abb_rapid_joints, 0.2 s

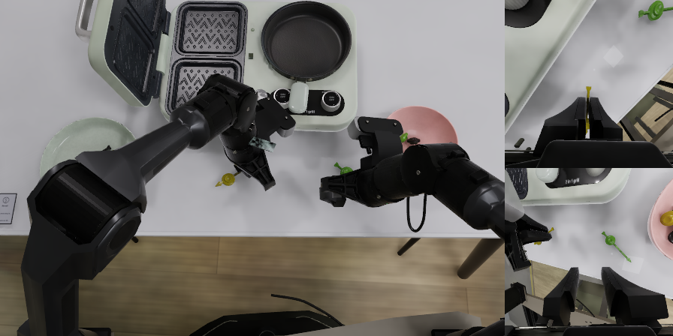R joints 25 83 -43 23 37 6, 241 -117 82, 16 37 -92, 8 -93 -36, 35. L joints -37 118 -83 -10 60 26, 304 37 39, -9 -10 -99, -84 -53 12, 2. Camera 2 -4 857, 34 4 -94, 0 -100 -4
T_ROB_R: MoveAbsJ [25.3,83.0,-42.9,23.2,37.0,6.4], vmax, fine, tool0;
T_ROB_R: g_MoveTo 35.5;
T_ROB_L: MoveAbsJ [-36.7,118.2,-83.3,-10.3,59.5,26.0], vmax, fine, tool0;
T_ROB_L: g_MoveTo 2.0;

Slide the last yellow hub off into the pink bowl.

T_ROB_R: g_MoveTo 36.6;
T_ROB_L: MoveAbsJ [-35.4,116.5,-82.8,-13.3,61.1,15.9], vmax, fine, tool0;
T_ROB_L: g_MoveTo 0.0;
